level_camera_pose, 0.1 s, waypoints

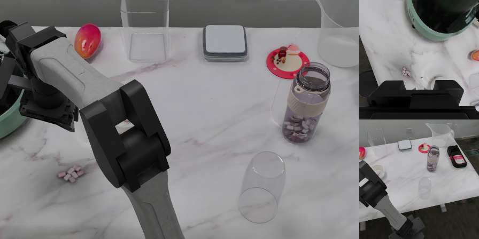R -220 817 631, -16 97 17, 17 -14 98, 23. Camera 941, 0 79 62, 100 0 0
R445704408484597517517486598023

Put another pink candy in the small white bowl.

R436715400491599511488488599021
